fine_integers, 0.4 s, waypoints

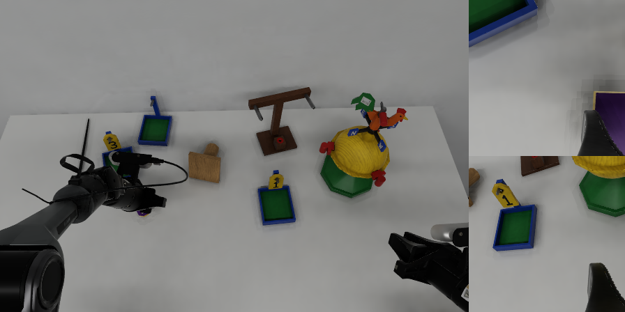R 195 -232 186, 75 28 -60, 13 -95 -29, 23. L 354 257 38, 28 -14 -95, -23 -97 8, 31. Camera 18 67 782, 52 -2 -86, -4 -100 0
19521,-23176,18564,-25496,171,-11949,2293,35441,25746,3793,29775,-3375,4506,3129

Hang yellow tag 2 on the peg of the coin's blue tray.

24970,-12683,20272,-25877,1786,-7915,2183,33949,17924,5181,27410,2523,2454,2800
